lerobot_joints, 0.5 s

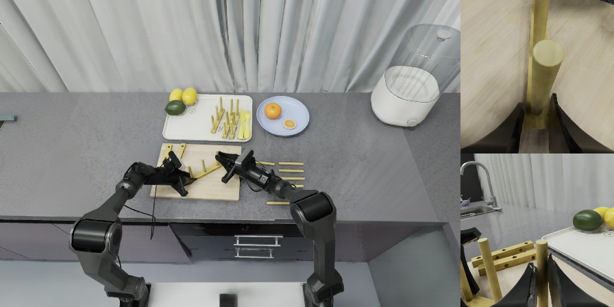R joints 23 116 -61 -41 -60 33, 422 22 90, 53 85 1, 84 -53 -10, 8. L joints -6 94 -58 -58 44 91, 363 131 34, 35 -58 -73, -86 -52 0, 18. Camera -137 -38 942, 56 2 -83, 0 -100 -3
{"right_j1.pos": 22.8, "right_j2.pos": 115.8, "right_j3.pos": -61.3, "right_j4.pos": -40.8, "right_j5.pos": -60.0, "right_j6.pos": 32.6, "right_grip.pos": 8, "left_j1.pos": -5.6, "left_j2.pos": 94.2, "left_j3.pos": -57.9, "left_j4.pos": -58.5, "left_j5.pos": 43.9, "left_j6.pos": 91.1, "left_grip.pos": 18}

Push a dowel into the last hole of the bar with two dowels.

{"right_j1.pos": 23.9, "right_j2.pos": 114.9, "right_j3.pos": -60.0, "right_j4.pos": -39.4, "right_j5.pos": -58.7, "right_j6.pos": 25.6, "right_grip.pos": 0, "left_j1.pos": -5.6, "left_j2.pos": 94.2, "left_j3.pos": -57.9, "left_j4.pos": -58.5, "left_j5.pos": 43.9, "left_j6.pos": 91.1, "left_grip.pos": 0}
